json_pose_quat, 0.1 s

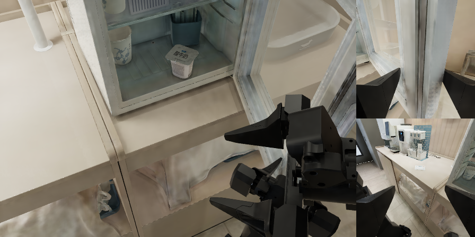R 189 -96 289, 62 72 -31, 76 -65 1, 86. L 218 -290 87, 50 -87 -2, -87 -50 0, 65. Camera 41 38 615, 57 -27 -77, -42 -91 0
{"right": {"position": [0.189, -0.096, 0.289], "rotation": [0.240, -0.734, -0.342, -0.535], "gripper": 0.086}, "left": {"position": [0.218, -0.290, 0.087], "rotation": [0.351, 0.616, -0.358, 0.607], "gripper": 0.065}}

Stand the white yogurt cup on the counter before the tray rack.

{"right": {"position": [0.204, -0.102, 0.288], "rotation": [0.225, -0.741, -0.319, -0.547]}, "left": {"position": [0.211, -0.306, 0.086], "rotation": [0.356, 0.613, -0.364, 0.604], "gripper": 0.063}}
